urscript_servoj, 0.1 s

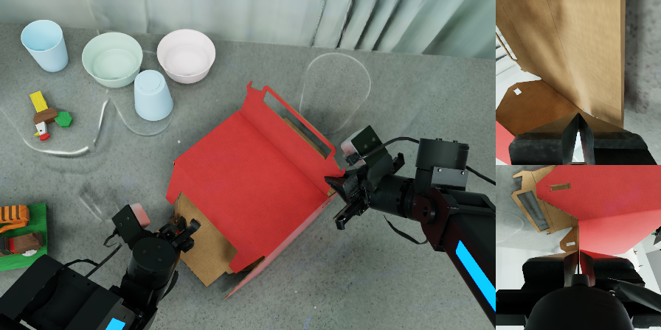R joints -7 108 68 -17 -40 -34, 445 -197 165, 47 59 -66, -67 72 17, 3. L joints -29 129 42 55 -8 -65, 412 51 37, 79 -28 -55, -28 63 -72, 0. Camera 168 6 853, 40 -9 -91, -2 -100 8
servoj([-0.1246, 1.8829, 1.1904, -0.3040, -0.7031, -0.5869]) # right
rq_move(247) # right
servoj([-0.5042, 2.2543, 0.7373, 0.9639, -0.1469, -1.1302]) # left
rq_move(255) # left

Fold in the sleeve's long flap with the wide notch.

rq_move(255) # right
servoj([-0.4871, 2.2424, 0.7133, 0.9947, -0.1314, -1.1198]) # left
